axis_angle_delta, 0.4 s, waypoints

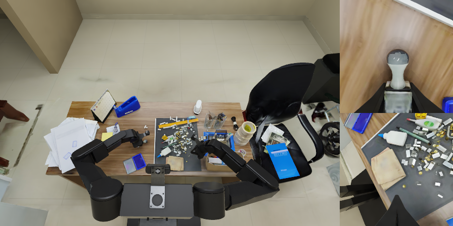R 323 -185 143, 7 61 -79, 79 -52 -33, 0. L 437 171 16, 10 -22 -97, -91 -41 0, 31. Camera -108 -45 1263, 54 0 -84, 1 -100 0

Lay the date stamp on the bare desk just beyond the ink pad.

right position: 0.1 0.6 -0.2; rotation: 0.35 -0.53 -0.77 0.4
left position: 0.0 0.0 -0.1; rotation: 0.60 0.79 -0.06 0.5; gripper: 5.4
